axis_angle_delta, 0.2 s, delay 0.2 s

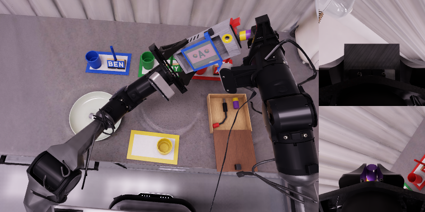R 473 -231 395, 95 -5 -30, -29 -44 -85, 21. L 477 -95 302, 47 -79 40, 42 60 69, 70. Camera 152 -26 762, 35 1 -94, 5 -100 1

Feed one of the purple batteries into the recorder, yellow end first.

right position: 0.2 0.2 -1.0; rotation: 0.18 0.98 -0.05 0.4; gripper: 0.0
left position: -0.1 0.0 0.3; rotation: -0.72 -0.63 -0.28 0.4; gripper: 2.9
